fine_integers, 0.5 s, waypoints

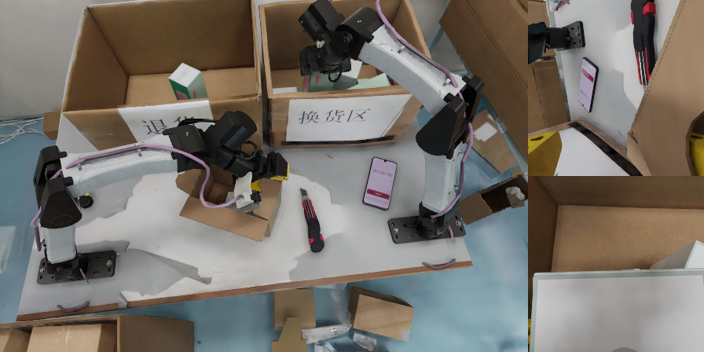R 406 -228 238, 56 -2 -83, 0 -100 3, 68. L 113 -66 172, -21 -71 -67, 5 68 -74, 73. Camera -205 -24 865, 44 -3 -90, -11 -99 -2
40619,-22848,23822,29800,189,9209,6834,11326,-6641,17232,-1949,-27195,11857,7264

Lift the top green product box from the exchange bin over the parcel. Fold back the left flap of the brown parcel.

39065,-23185,31749,29327,1055,12015,5744,10995,-7040,19386,-1609,-27002,12138,6642
